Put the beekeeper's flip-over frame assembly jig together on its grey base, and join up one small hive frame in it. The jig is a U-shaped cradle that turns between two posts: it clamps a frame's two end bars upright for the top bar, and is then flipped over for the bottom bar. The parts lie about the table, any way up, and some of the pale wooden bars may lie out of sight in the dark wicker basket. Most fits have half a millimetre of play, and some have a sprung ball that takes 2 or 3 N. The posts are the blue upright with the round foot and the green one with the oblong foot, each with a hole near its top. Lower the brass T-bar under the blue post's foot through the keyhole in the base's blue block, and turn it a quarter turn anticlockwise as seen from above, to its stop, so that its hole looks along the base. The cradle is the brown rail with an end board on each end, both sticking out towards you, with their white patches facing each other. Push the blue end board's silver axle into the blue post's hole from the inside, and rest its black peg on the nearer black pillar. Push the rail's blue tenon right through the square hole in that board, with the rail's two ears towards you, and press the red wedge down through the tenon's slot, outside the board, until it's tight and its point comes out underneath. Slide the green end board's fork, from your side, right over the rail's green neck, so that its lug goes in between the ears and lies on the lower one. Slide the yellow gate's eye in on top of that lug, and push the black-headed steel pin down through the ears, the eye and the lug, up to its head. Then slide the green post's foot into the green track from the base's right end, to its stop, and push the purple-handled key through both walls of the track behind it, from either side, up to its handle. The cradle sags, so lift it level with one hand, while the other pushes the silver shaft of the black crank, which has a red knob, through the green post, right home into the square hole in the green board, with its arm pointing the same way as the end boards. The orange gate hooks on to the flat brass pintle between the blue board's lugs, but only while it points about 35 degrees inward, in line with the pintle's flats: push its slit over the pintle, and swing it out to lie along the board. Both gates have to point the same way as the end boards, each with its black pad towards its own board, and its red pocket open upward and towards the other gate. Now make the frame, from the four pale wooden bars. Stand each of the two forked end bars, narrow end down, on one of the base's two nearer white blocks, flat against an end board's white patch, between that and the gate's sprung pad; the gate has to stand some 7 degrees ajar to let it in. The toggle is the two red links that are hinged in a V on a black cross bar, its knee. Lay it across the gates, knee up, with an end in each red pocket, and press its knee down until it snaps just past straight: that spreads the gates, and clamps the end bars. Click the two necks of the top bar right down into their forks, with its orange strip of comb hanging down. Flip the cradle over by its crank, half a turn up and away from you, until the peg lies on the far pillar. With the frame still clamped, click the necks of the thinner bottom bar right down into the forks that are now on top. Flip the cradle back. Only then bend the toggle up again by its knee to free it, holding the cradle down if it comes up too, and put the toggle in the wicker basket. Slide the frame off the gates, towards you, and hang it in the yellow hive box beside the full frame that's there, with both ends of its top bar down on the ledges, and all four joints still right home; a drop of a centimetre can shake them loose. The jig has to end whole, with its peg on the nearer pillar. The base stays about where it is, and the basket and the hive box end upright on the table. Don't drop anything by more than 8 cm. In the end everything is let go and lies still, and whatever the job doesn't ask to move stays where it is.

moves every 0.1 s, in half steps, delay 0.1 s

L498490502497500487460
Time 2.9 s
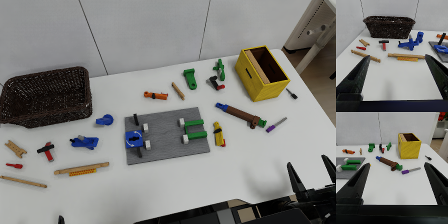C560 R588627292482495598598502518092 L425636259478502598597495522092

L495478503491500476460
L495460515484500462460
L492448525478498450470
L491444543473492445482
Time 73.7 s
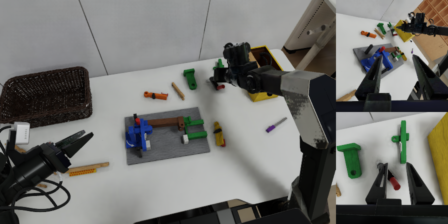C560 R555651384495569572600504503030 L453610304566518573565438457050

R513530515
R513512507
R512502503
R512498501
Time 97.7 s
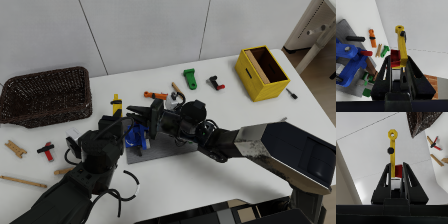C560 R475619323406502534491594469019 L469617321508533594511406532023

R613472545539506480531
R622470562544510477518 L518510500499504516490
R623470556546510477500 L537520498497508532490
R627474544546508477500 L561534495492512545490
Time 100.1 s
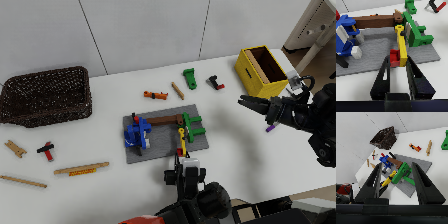C560 R549613329413513547545560566049 L511651306491529595599508507023

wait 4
L501500504
L502500511500498502490
L502498511
L502500509
L500500508
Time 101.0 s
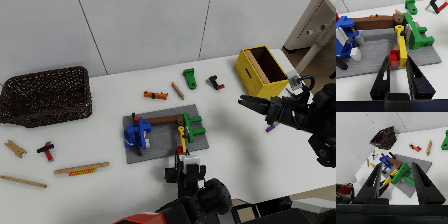C560 R549613329413513547545560566049 L511651308490529595599509508023

L500500508
L500500508
L500500510
L499500514
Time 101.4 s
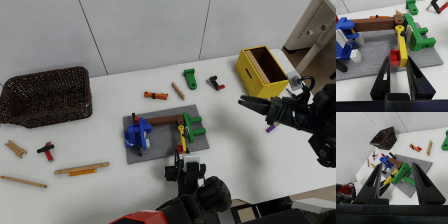C560 R549613329413513547545560566049 L511651309490529595599509508023

L499500514
L499500512
L499500512
L500500510
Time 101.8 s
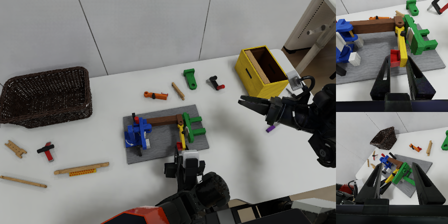C560 R549613329413513547545560566049 L510651312490529595599509508023

L501500506
hold
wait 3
L501498504497498497490
L501498506495496497490
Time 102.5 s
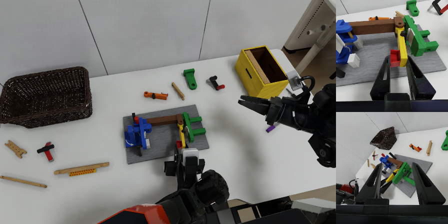C560 R549613329413513547545560566049 L510651313490530595599509508023

L501498504
L500498502
hold
hold
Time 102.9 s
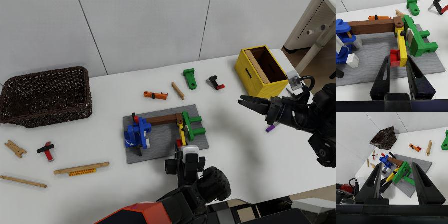C560 R549613329413513547545560566049 L511651313489532594599508509023

hold
hold
L500500502498498500490
L499500506498496500490
L499500506
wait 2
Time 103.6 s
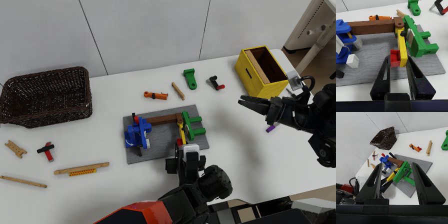C560 R549613329413513547545560566049 L511651314488532594599508510023

hold
R527512518504508491477 L500502500500500500514
R555524537508518483477 L500502500500500500512
R585532550507526477488 L504496482500500502507
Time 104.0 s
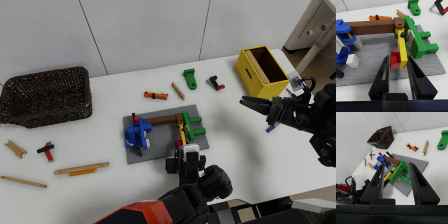C560 R552615330415515550549556567034 L511651314488532594599508510030

R603538551506530471500 L505490466
R616542548503532470500 L506476444
R621544545503530470500 L501460431
R623548546500526471500 L481448436499504496517
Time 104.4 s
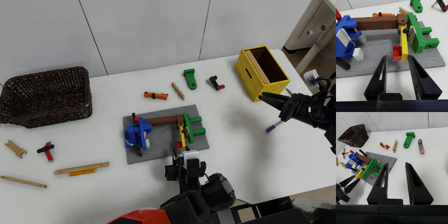C560 R571622339430528565570538560027 L510649307485533593599510512034

R623554548496524472500 L462444449497504495517
R618560551493522474500 L437454478490500488509
R614566552493520476500 L426468502484498480500
R608574550490516479500 L404474526479496467500
